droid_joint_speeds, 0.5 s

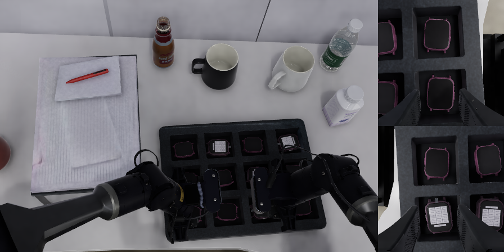R joints 11 75 -42 24 59 -94, 193 -182 88, -2 36 -93, 100 5 -1, 41. L joints -58 98 -63 -11 41 35, 180 -32 70, 3 -36 -93, -100 -6 -1, 41. Camera -14 21 933, 41 -5 -91, 1 -100 6

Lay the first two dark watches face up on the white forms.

[0.00, 0.00, 0.00, 0.00, 0.00, 0.00, 0.59, 0.00, 0.06, 0.08, -0.04, -0.13, 0.05, 0.59]
